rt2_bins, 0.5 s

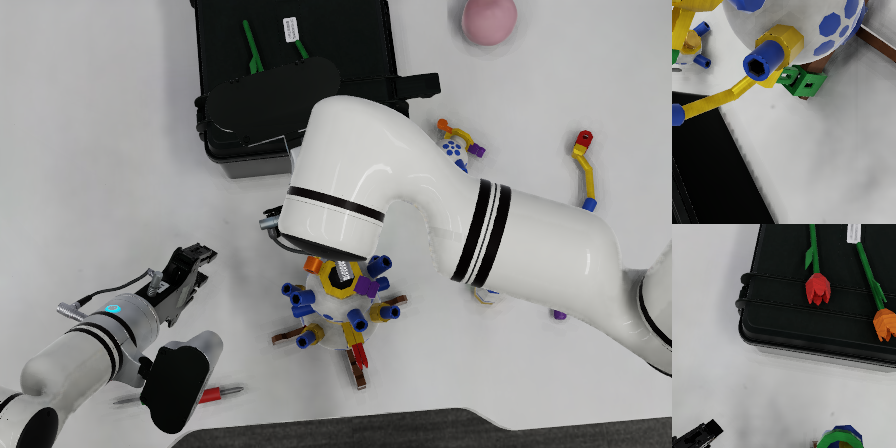R 385 38 209, 24 6 -97, 26 -97 1, 9. L 368 168 68, 53 -35 -77, -65 41 -64, 29. Camera 160 27 977, 27 -1 -96, -5 -100 0

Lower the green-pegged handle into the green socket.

0 129 127 128 127 125 126 255 128 128 128 128 128 128 131
